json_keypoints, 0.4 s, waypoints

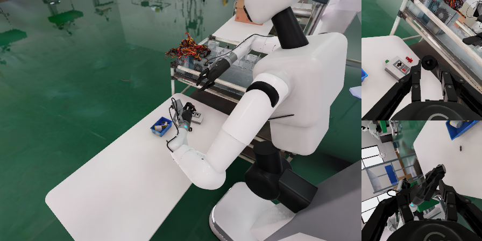R 447 -21 350, 16 88 -44, -28 -39 -88, 42. L 443 65 264, 59 -77 -24, -58 -61 53, 28. Camera -136 689 997, 50 -49 -71, -69 -72 0
{"right": {"points": [427.1, -127.1, 403.0, 455.6, -9.3, 377.0, 437.8, -33.6, 322.3]}, "left": {"points": [372.1, 157.8, 293.1, 428.5, 50.3, 277.0, 456.8, 80.0, 251.1]}}

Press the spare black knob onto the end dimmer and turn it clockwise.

{"right": {"points": [401.1, -106.2, 413.0, 429.2, 14.6, 411.9, 396.1, 5.6, 359.6]}, "left": {"points": [332.8, 177.1, 345.2, 396.3, 74.9, 359.2, 415.0, 88.7, 335.0]}}
